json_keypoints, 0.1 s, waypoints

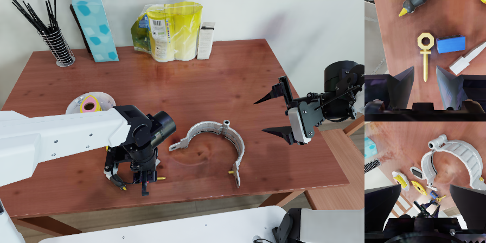R 278 -283 192, 41 62 -67, -70 -27 -67, 74. L 211 31 49, 0 0 -100, 100 -4 0, 31. Camera -35 -37 623, 59 -6 -80, -11 -99 0
{"right": {"points": [228.7, -357.3, 272.5, 310.3, -270.8, 222.8, 244.9, -296.0, 160.3]}, "left": {"points": [211.4, 31.3, 169.2, 236.7, 30.2, 49.2, 185.9, 32.4, 49.2]}}

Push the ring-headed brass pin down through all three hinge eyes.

{"right": {"points": [228.0, -357.2, 271.8, 310.7, -271.2, 223.0, 245.1, -295.9, 159.7]}, "left": {"points": [211.6, 31.2, 149.2, 236.3, 30.1, 29.2, 186.3, 32.5, 29.3]}}
